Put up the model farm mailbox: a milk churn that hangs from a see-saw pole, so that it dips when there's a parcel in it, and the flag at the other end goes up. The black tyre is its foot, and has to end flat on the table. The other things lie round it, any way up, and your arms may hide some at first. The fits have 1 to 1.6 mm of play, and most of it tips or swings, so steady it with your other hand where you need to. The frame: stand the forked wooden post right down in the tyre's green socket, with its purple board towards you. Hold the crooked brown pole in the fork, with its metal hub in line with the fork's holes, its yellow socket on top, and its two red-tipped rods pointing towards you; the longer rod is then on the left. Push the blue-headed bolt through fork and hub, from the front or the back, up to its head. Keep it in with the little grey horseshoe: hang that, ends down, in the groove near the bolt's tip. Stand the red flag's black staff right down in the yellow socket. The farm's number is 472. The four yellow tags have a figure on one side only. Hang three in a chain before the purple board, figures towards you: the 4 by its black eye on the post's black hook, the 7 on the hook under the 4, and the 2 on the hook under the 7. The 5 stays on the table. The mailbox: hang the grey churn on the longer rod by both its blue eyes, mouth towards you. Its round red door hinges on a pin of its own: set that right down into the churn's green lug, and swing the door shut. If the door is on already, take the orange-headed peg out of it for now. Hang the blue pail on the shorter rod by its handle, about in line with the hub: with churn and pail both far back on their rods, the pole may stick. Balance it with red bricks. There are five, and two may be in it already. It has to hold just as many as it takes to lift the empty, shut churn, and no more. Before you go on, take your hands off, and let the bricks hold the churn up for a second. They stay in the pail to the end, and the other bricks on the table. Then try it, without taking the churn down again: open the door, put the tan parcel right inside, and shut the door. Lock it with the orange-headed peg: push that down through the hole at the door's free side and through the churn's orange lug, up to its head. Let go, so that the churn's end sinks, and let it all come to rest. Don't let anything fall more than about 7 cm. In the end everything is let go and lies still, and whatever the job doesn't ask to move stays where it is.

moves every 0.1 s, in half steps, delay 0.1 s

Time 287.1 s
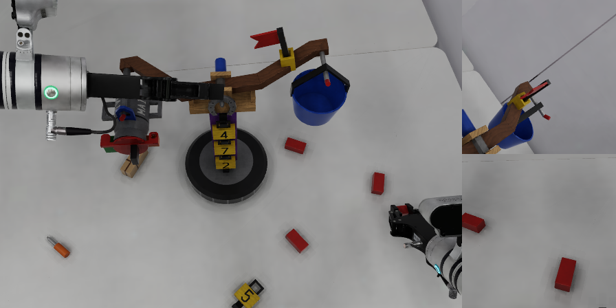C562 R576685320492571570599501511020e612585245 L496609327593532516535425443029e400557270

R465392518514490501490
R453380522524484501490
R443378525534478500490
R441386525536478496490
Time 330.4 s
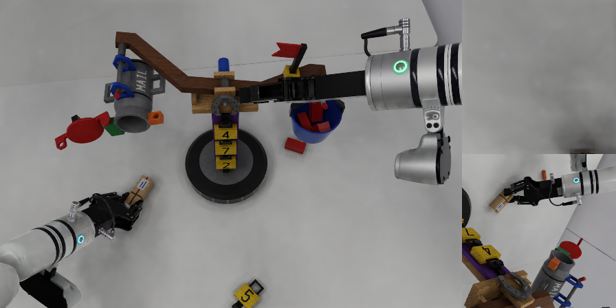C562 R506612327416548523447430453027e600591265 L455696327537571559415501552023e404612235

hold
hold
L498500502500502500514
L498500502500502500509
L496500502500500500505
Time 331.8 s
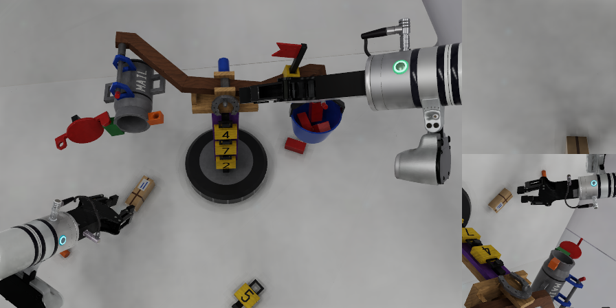C562 R506612327416548523447430453026e600591265 L451688319536580548414508551033e399606237

L512432505459504526505
L506436504466504536500
L501456512478502533500
L499476516485500525500
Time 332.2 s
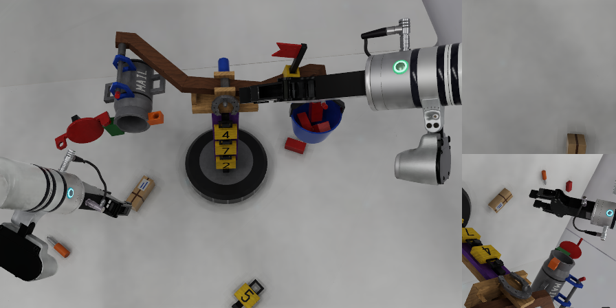C562 R506612327416548523447430453026e600591265 L452677320521594528412505548038e401598255

L500494506491500512500
L508496502
L504500498
hold
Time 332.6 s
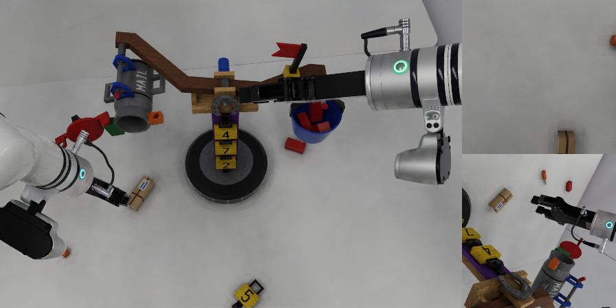C562 R506612327416548523447430453026e600591265 L451675322513596523412500547038e407595263

hold
L504526500
L508552504500500502500
L510576504
L514588507500502502500
L512574507
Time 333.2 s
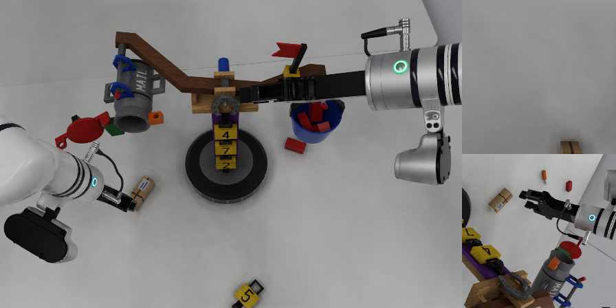C562 R506612327416548523447430453026e600591265 L452686323512597523412499548038e411598262

L514554507
L511538511
L508532506
L506516504
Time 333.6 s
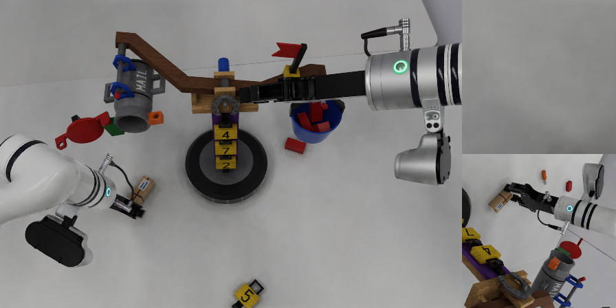C562 R506612327416548523447430453026e600591265 L453697325511597523412499548038e417602263

L506504500
L504500500500502500474
L502500500500500500474
L502500500500500500483
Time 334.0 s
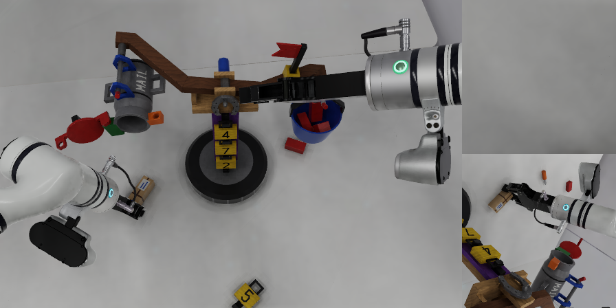C562 R506612327416548523447430453026e600591265 L454699325511597523412499548023e418602263

L502500500500500500490
L502500500500500500490
L500500500500500500490
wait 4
L500476500
L500454500
L497426486
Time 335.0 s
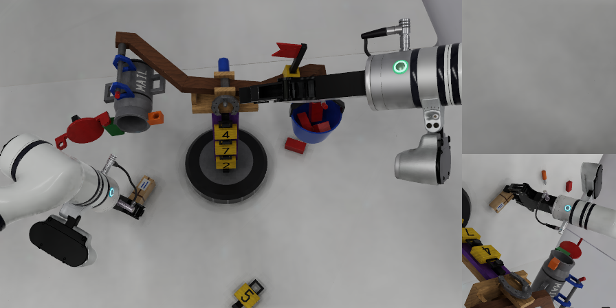C562 R506612327416548523447430453026e600591265 L454696324511597522412499548023e417601263

L495410470
L491400441
L488396421
L494396418496486498490
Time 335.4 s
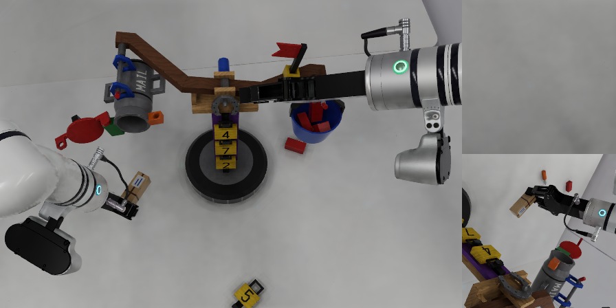C562 R506612327416548523447430453026e600591265 L455677316512597523412500548023e408597262

L502394426492470492490
L520394463492454496490
L530396495492442502490
L551400529504452506490
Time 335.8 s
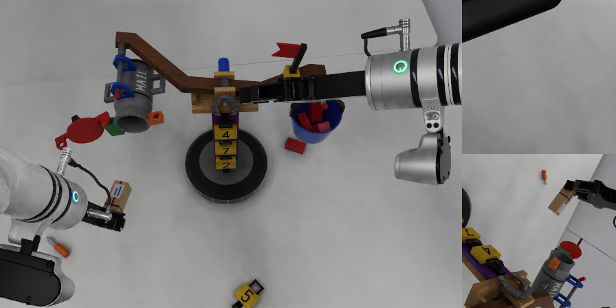C562 R506612327416548523447430453026e600591265 L456656304509598520402505519023e405591264

L554412541511462511490
L540440550510482506490
L526466551
L507486530e507470514
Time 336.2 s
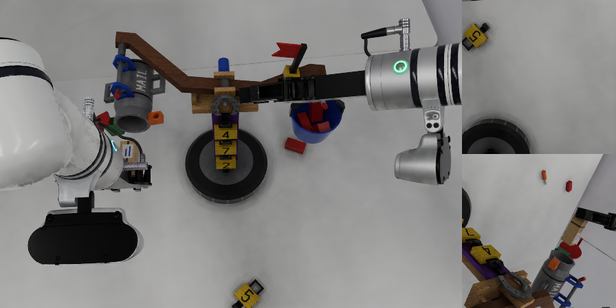C562 R506612327416548523447430453026e600591265 L465641314499597525400500497023e420583276

L503492512e500480508
hold
hold
hold
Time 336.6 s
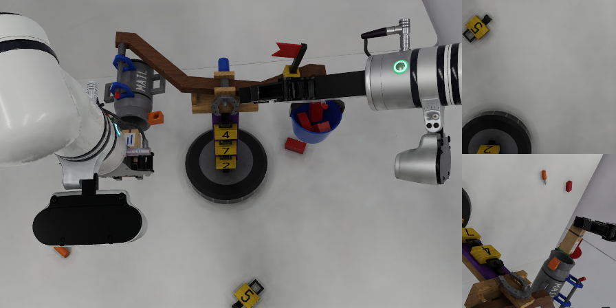C562 R506612327416548523447430453026e600591265 L465640315500597526400500496023e421579277

hold
L499500520
L500502540502498502490
L499502552
L501502552
L500502548
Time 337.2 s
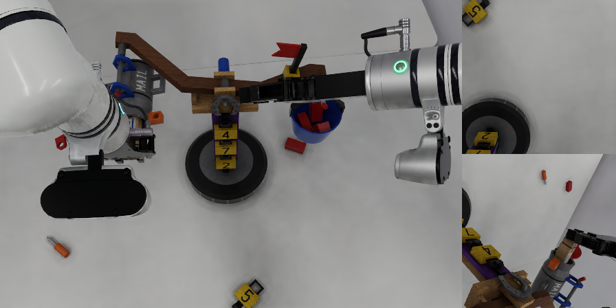C562 R506612327416548523447430453026e600591265 L465640323498597526400500496023e422578278

L500502544
L501500526
L502500508
hold
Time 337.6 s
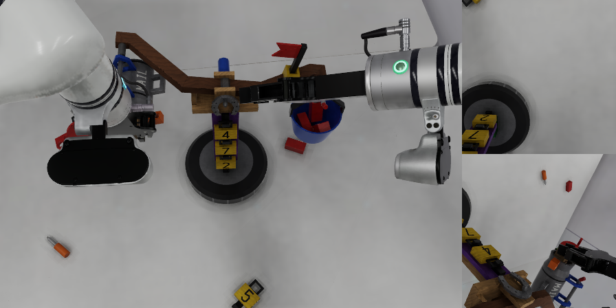C562 R506612327416548523447430453026e600591265 L465641330498596527400500495023e425576280

hold
L500500498498500500514
L500500498498500500510
L502500500500500500506
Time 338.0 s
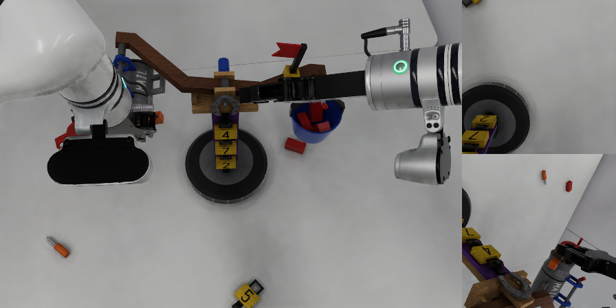C562 R506612327416548523447430453026e600591265 L465641330498597526400500495028e425576280

hold
hold
hold
L501500484
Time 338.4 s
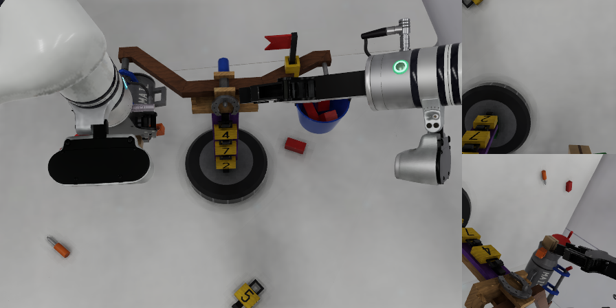C562 R506612327416548523447430453026e600591265 L465641330498597526400500495032e425576279

L502500468
L500502464
L498502468
L497502484
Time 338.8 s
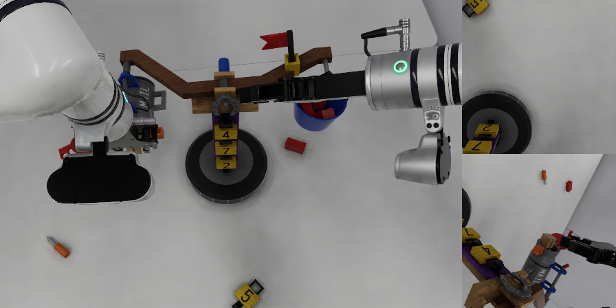C562 R506612327416548523447430453026e600591265 L466640325499596526400500495032e423577279

L496502494
hold
hold
hold
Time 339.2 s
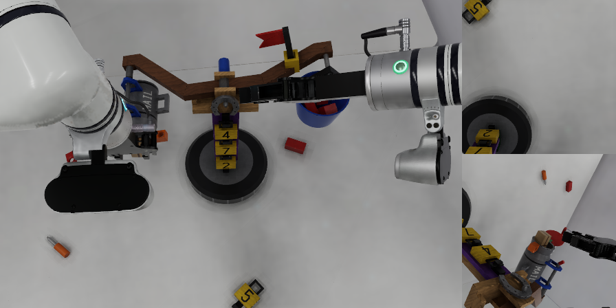C562 R506612327416548523447430453026e600591265 L466641323499597526400500496031e423578278

hold
hold
hold
hold
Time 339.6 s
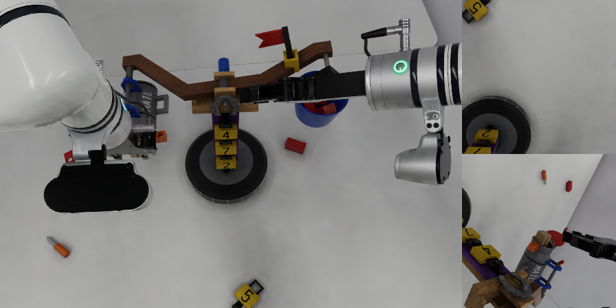C562 R506612327416548523447430453026e600591265 L465641323499597526400500495032e423578278

hold
hold
hold
L500514502510498506500
L498526504521496515500
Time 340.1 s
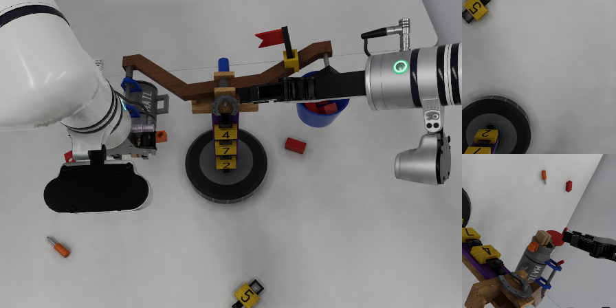C562 R506612327416548523447430453026e600591265 L465641323497596528400499494031e423579278

L504534498535500520468
L504534498545502522468
L510540491543512514481
L515542485540520506500
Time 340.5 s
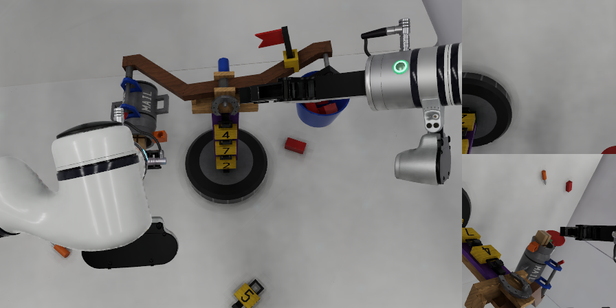C562 R506612327416548523447430453026e600591265 L464649324484582556401485492000e424587275

L510538496524518499500
L508534510510516496500
L499516516506508498500
L496506504e494490504
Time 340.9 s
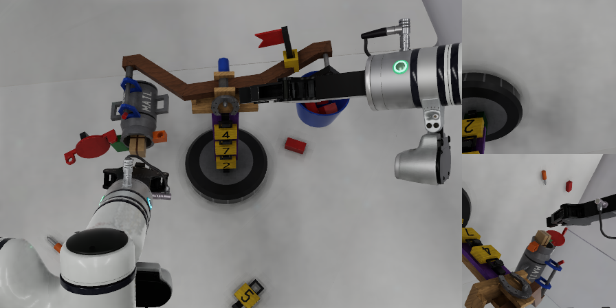C562 R506612327416548523447430453026e600591265 L465655324490574566401486501000e421592272

Le502488508
L502498502
hold
hold
